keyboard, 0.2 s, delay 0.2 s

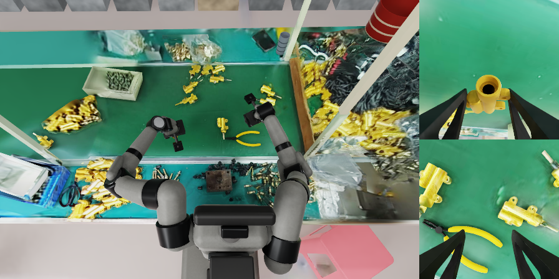R 199 1100 690, -19 91 37, 88 -1 47, 62. L -189 1128 631, -8 95 31, -96 1 -29, 54. Camera 1196, -1 89 46, 100 1 0

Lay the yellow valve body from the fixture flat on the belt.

R> d7 f2 w3 i3 e8 j1 L> a1 f11 w3 x41
